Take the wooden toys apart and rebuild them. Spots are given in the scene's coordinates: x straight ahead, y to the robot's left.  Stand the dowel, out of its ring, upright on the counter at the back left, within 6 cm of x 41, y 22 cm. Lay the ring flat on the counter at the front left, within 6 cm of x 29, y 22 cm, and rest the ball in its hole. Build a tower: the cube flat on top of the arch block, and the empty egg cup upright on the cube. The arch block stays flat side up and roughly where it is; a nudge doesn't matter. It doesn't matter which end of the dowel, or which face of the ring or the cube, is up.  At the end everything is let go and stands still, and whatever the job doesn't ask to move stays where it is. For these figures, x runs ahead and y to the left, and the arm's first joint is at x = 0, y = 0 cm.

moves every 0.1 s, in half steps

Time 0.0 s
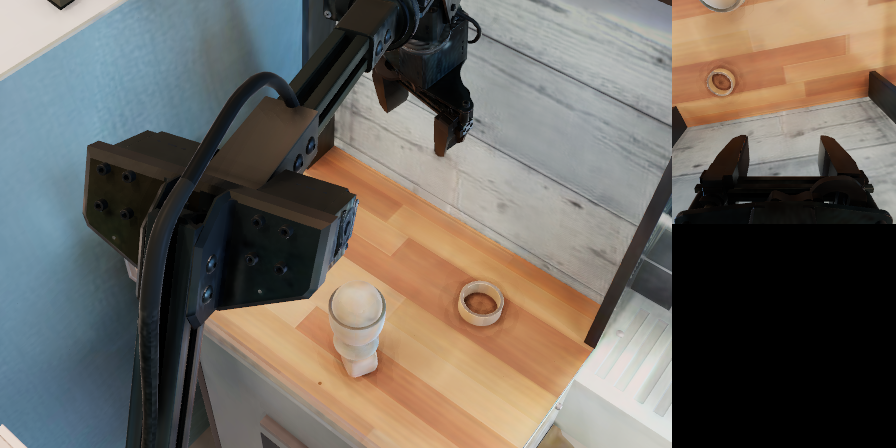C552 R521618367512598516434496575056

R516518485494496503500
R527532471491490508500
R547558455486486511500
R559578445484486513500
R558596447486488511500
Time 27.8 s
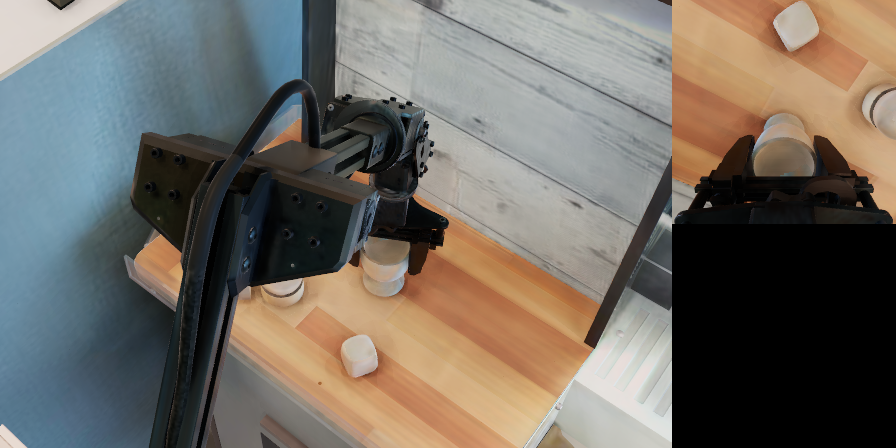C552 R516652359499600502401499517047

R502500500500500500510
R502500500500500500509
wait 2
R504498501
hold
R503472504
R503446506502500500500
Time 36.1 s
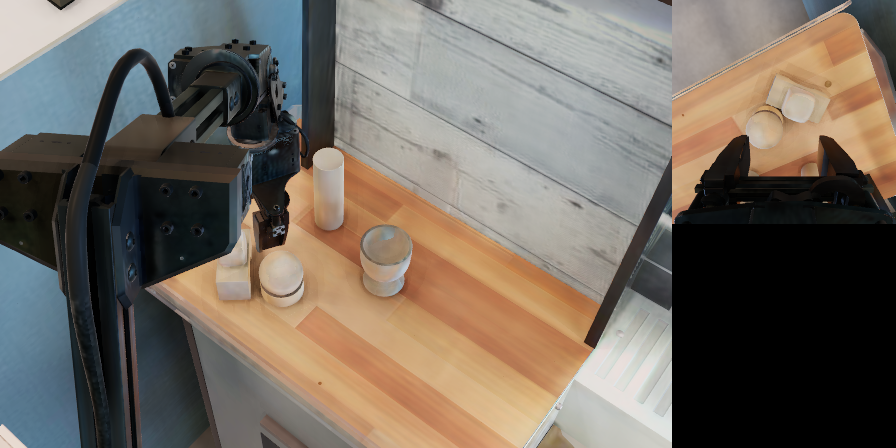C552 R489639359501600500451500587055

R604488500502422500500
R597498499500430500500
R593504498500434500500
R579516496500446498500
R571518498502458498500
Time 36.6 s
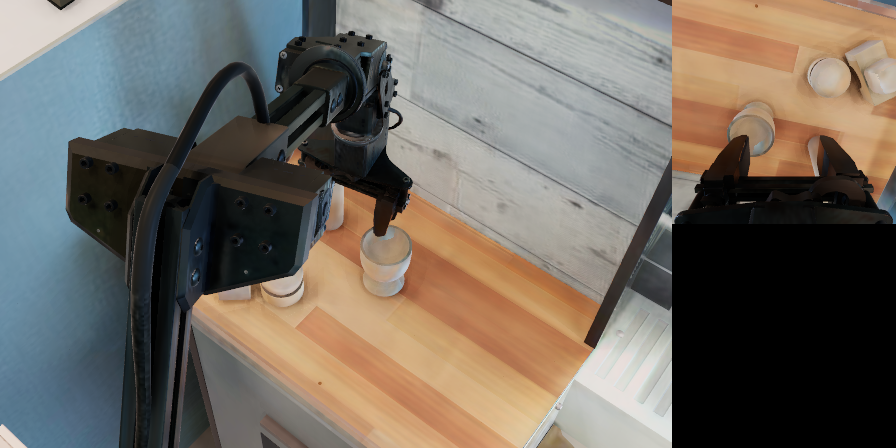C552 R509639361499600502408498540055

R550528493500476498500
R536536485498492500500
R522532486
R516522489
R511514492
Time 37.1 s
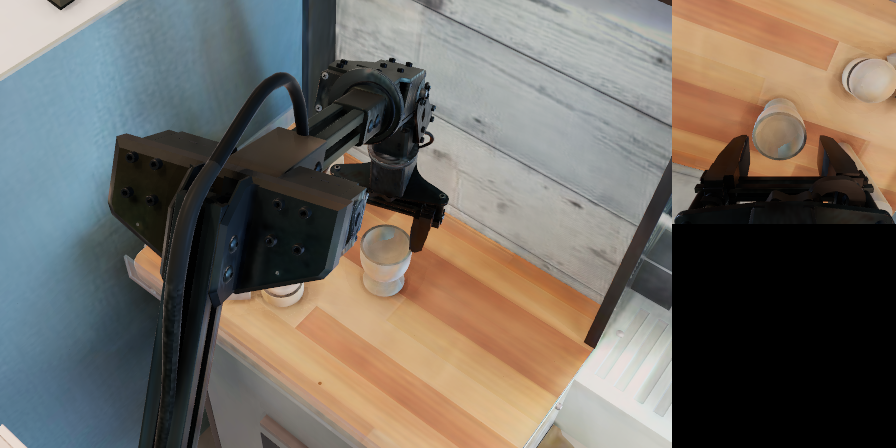C552 R515643360500600503406499534055

R507506495
R506504497
R504504497
R504506497
R504504497
R504504497
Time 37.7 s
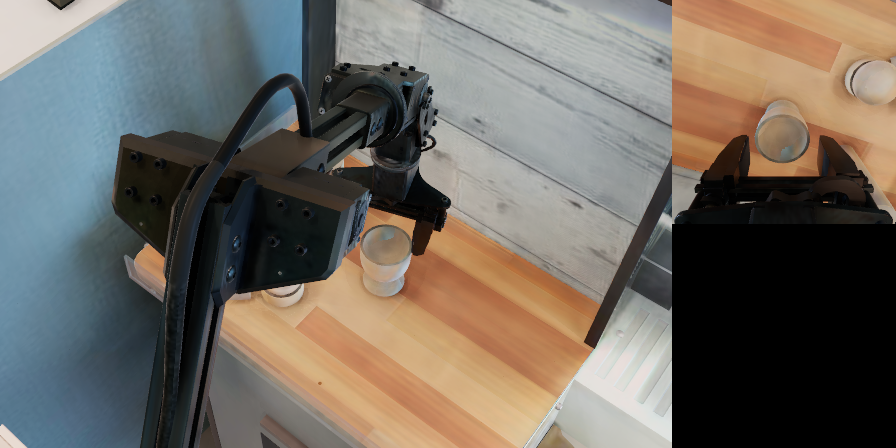C552 R516644359500600503406499533055

R504502497
hold
hold
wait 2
R496514501
R496526501
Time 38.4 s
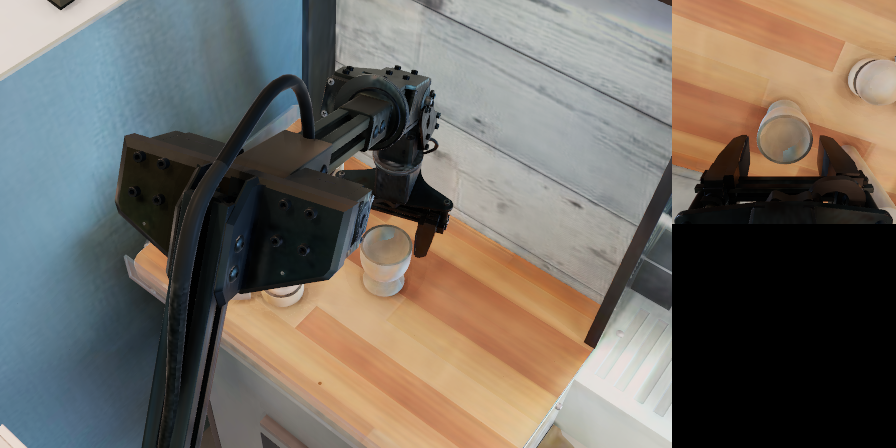C552 R516645359500600503406499533055

R494534499
R494534499
R494524499
R494518499
R496510501
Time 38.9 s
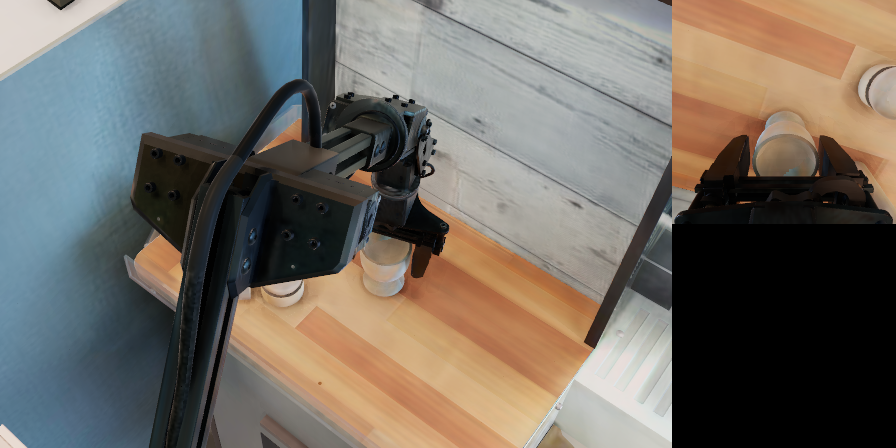C552 R516652359500600502406499533055

R496504503
R496502501500498500460
R496502503500500500460
R496500503500500500460
R496500501500500500460
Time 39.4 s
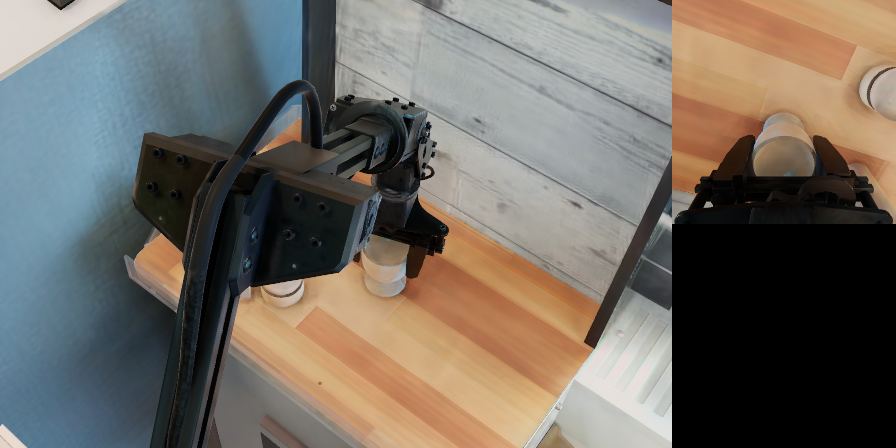C552 R516652358500600502406499533046

R498500500500500500460
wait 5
R498470502
R499440506502498498490
R475410507502486498490
R449388509504476497490
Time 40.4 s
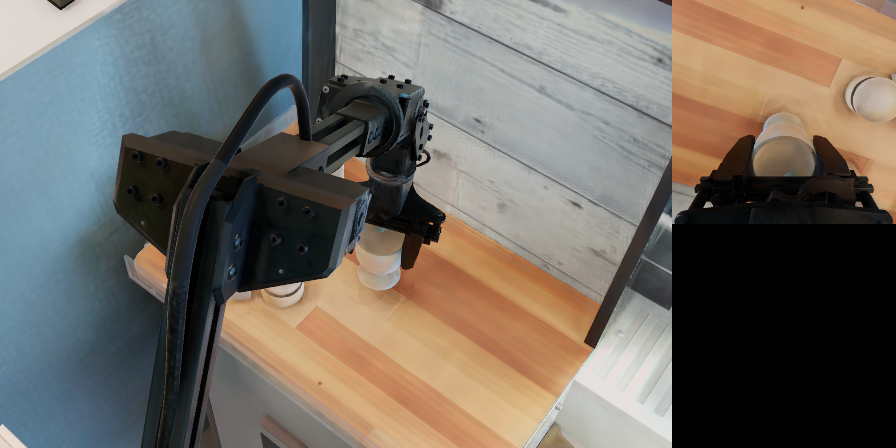C552 R513644357498600498405499530046

R415400513504460499490
R392420511504450499490
R390448509502450498490
R396462508502454498490
R412486506502462500490
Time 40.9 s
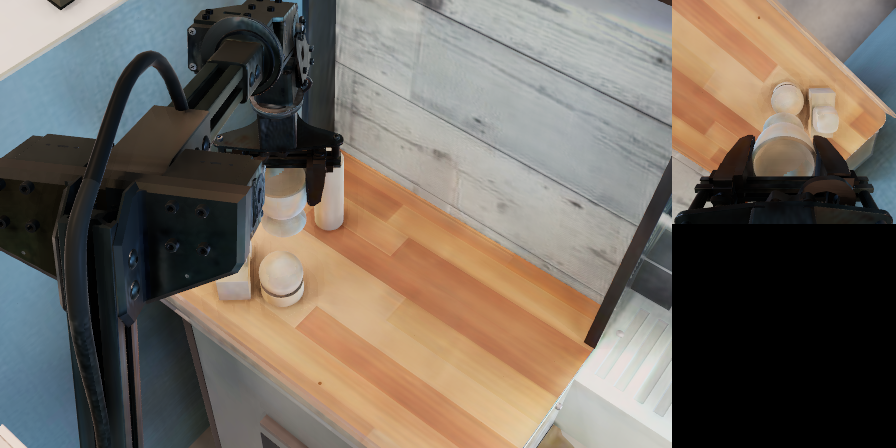C552 R491631360499600499400499495046

R426498507502466500490
R448516503502478500490
R460530503502488500490
R475532498
R486532499
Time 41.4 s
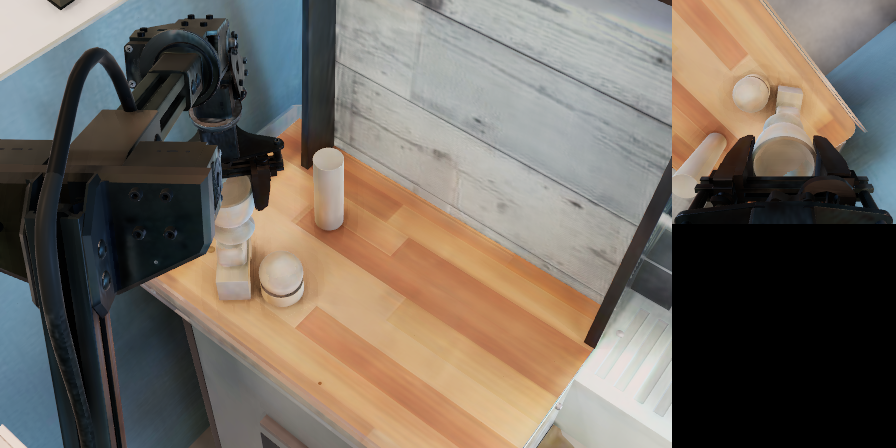C552 R481635362499600501402499481046

R490522500
R492514499
R494506499
hold
hold
hold
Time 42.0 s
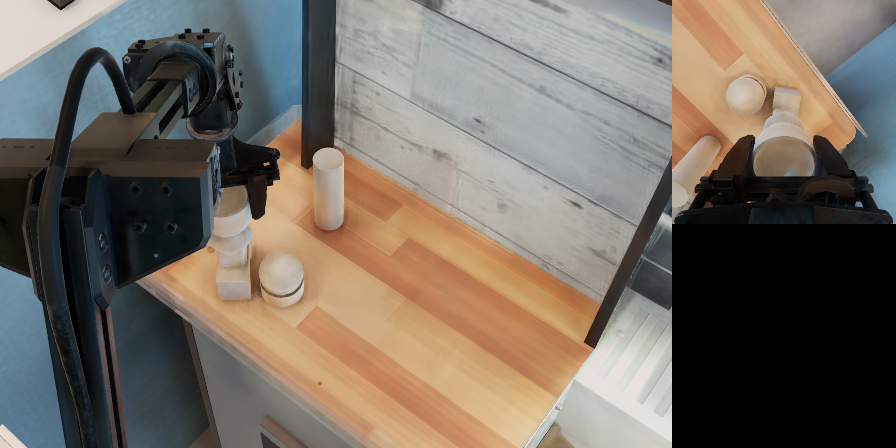C552 R480638362499600501402499480046

R498502500500502500514
R498500500500502500511
R498502498500500500510
hold
hold
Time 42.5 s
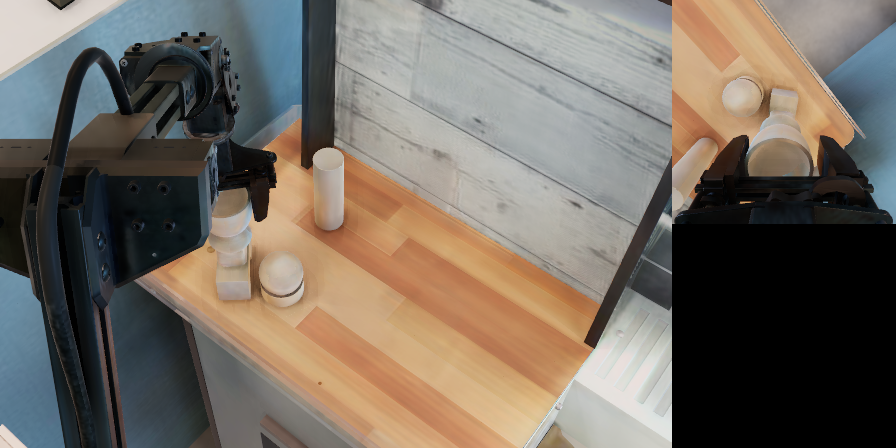C552 R480638361499600500402499480055

R500496502
R500496502
R501486504
R501476508
R501464506
R501456506
R502438498
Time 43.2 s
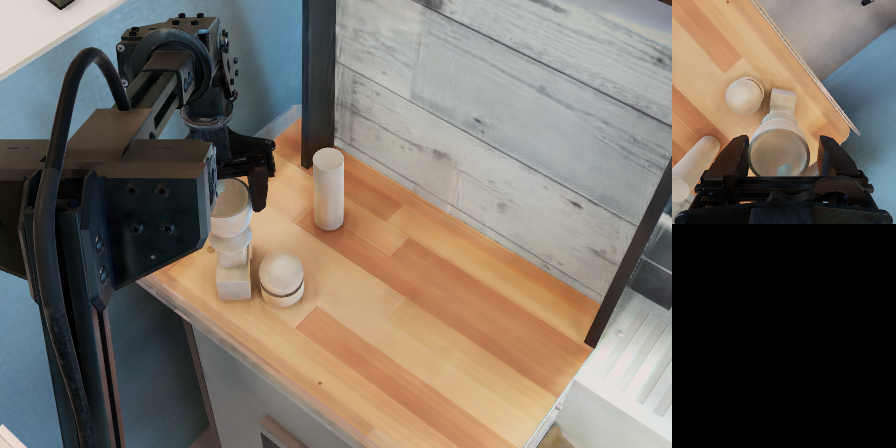C552 R480634361499600497402498480055

R500418490
R501428492506500501500
R501444496508500501500
R502468498
R504482501
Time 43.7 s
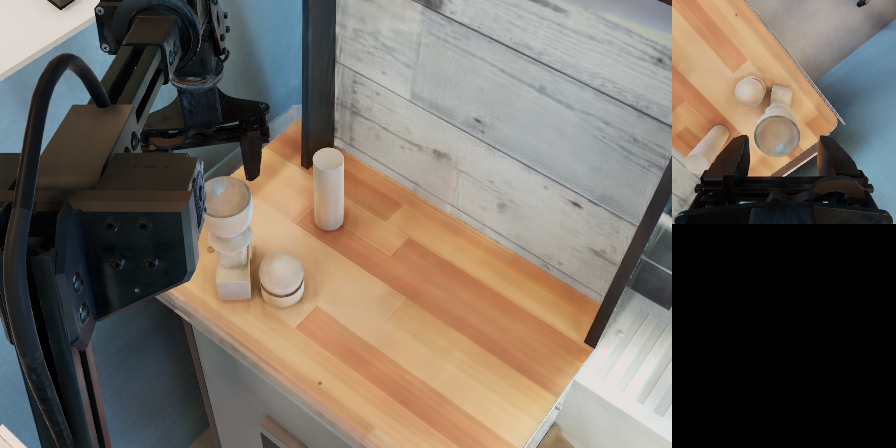C552 R479623359499600500402499480055

R504492501
R502492500
R502492502
R502492502
R502492500
R502496500
hold
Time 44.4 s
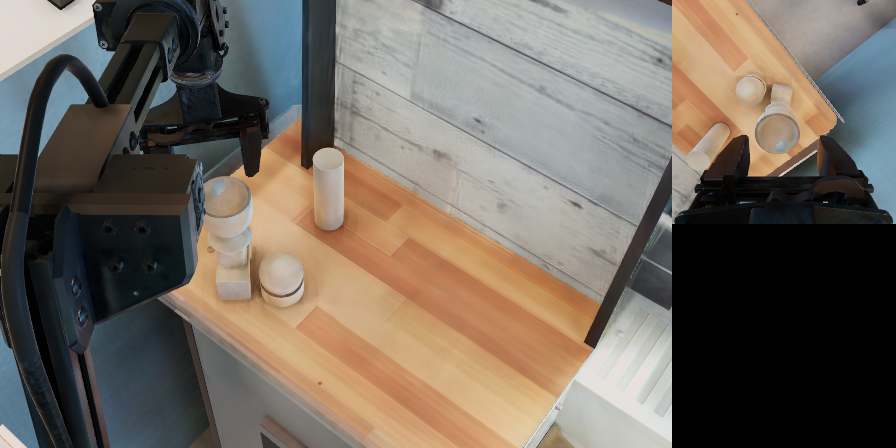C552 R479622359499600500402499480055

hold
hold
hold
hold
hold
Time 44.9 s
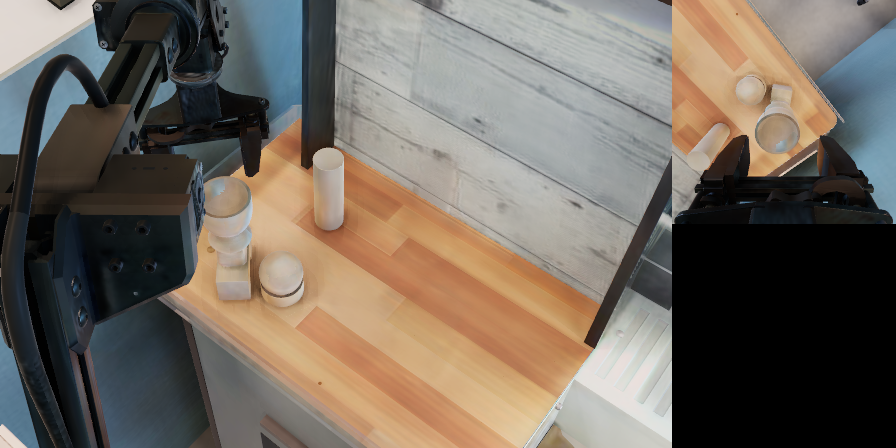C552 R479622359499600500402499480055

hold
hold
hold
hold
hold
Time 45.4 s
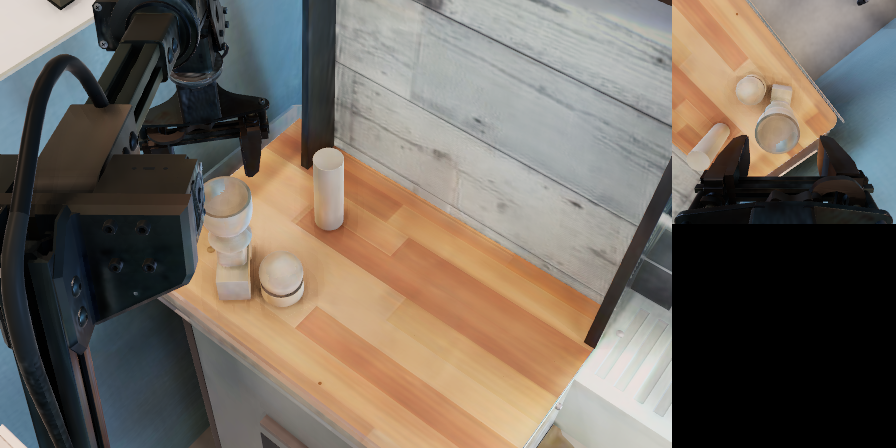C552 R479622359499600500402499480055

hold
hold
hold
hold
hold
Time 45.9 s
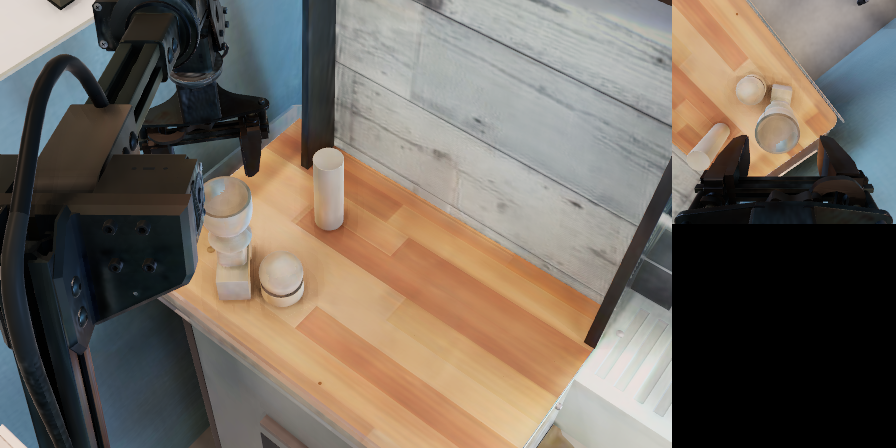C552 R479622359499600500402499480055

done
